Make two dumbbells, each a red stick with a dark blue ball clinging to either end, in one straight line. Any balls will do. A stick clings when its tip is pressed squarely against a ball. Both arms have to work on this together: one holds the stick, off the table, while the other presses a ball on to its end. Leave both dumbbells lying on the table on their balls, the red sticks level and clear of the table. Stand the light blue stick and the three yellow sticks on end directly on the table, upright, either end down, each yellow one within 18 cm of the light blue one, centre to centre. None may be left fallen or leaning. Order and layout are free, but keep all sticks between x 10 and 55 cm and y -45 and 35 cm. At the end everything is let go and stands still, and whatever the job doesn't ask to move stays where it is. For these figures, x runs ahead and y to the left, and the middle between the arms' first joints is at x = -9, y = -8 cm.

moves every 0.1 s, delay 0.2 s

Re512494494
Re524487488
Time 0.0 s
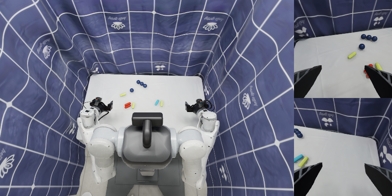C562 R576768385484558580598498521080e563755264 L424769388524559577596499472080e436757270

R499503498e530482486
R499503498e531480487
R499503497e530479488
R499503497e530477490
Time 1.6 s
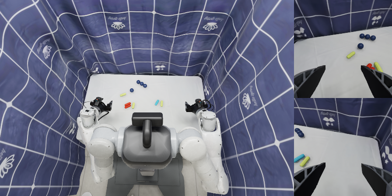C562 R574769385483559579597498523060e584741258 L426770388526560575595500467057e432756271

R445497528499488498500e523509547 L532536502490531509493
R446498530499488497500e521509555 L533542502489532509500
R446500529498487496500 L531546503490530509500
R447500531499488497500 L529547503491528509500
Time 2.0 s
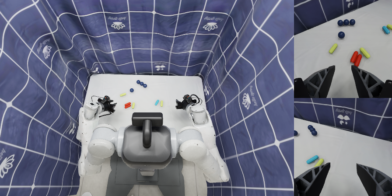C562 R554772392473564572593498536049e589745272 L438782389544573552575503433030e415753279

R447501533500489498500 L521536502493519506500
R446502533499489498500e507495568 L513522502496512504500
R447504532499489497500e503491569 L506510501498506502500
R452503534500490496500 L501503501
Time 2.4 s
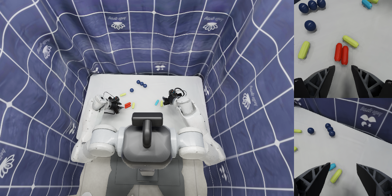C562 R529776401463569562585498553049e590749295 L448798390550582528548500412030e405750293

R449504533500489498500 L499500500
R445506532499489499500 Le492494500
R445508532499490498500 Le492494500
R443509531499489498500e468486556
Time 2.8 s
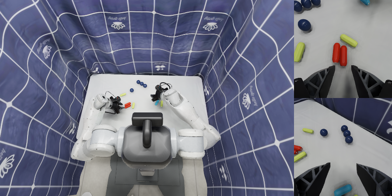C562 R508783411456573552575497566049e586747319 L449800390550583525545500411030e405749296

R443512530498489499500e466480554
R446513531498490498500
R447513529499490498500
R446513526499490499500
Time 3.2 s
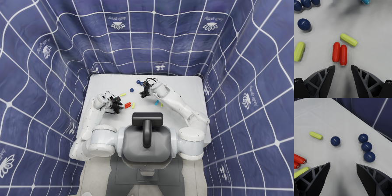C562 R488790419451576542565499576049e575743337 L449800390549583525545500411030e403748296

R461508520499493499500
R473502514500495499500
R486499508 Le495496500
R495498504 Le495496500
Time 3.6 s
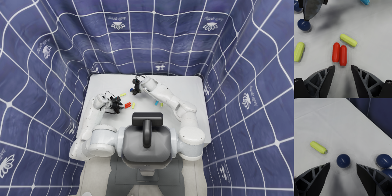C562 R468798428448579532553500585049e556736351 L449800390550583525545500411030e403748296

R499498502
R500499502
R500499502
R500499502
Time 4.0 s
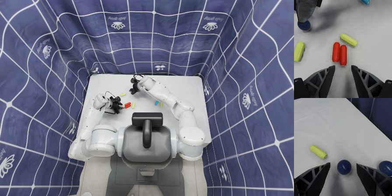C562 R466798430447579532552500585049e552735353 L449800390549583525545500411030e402747296

hold
hold
hold
R498511502 L503509502
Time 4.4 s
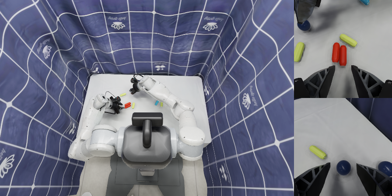C562 R466798430448579532552500585049e552734353 L449800390550583525545500411030e402747296

R496522503 L506518503
R495524502 L507521501
R494521501 L506519501
R495514500 L504513501
R496508499 L503509501
